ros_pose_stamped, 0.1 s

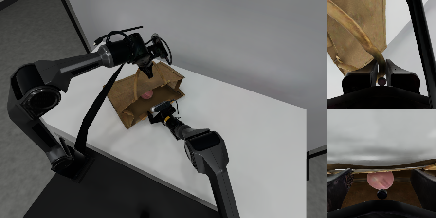R 398 143 29, 49 74 -46, -83 56 2, 87. L 442 205 298, 56 26 -78, 47 67 57, 13. Camera 12 -77 779, 46 21 -86, 42 -91 0
right_pose: {position: {x: 0.3978, y: 0.1426, z: 0.0292}, orientation: {x: -0.396, y: 0.756, z: 0.254, w: 0.456}}
right_gripper: {position: 0.0873}
left_pose: {position: {x: 0.4424, y: 0.2049, z: 0.2981}, orientation: {x: 0.329, y: 0.885, z: 0.235, w: 0.230}}
left_gripper: {position: 0.0126}

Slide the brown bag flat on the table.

right_pose: {position: {x: 0.3829, y: 0.1164, z: 0.0688}, orientation: {x: -0.390, y: 0.737, z: 0.263, w: 0.485}}
right_gripper: {position: 0.0881}
left_pose: {position: {x: 0.4425, y: 0.2048, z: 0.2982}, orientation: {x: 0.329, y: 0.885, z: 0.236, w: 0.230}}
left_gripper: {position: 0.0060}
